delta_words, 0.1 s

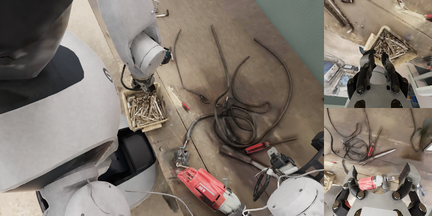R 334 555 30, 44 82 36, 65 -1 -76, 120. L -63 685 313, -5 100 5, 76 7 -65, 16. Camera 775, 0 94 33, 100 0 0

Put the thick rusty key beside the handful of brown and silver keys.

L right 2 down 6 near 6 tipaway 0 close 1
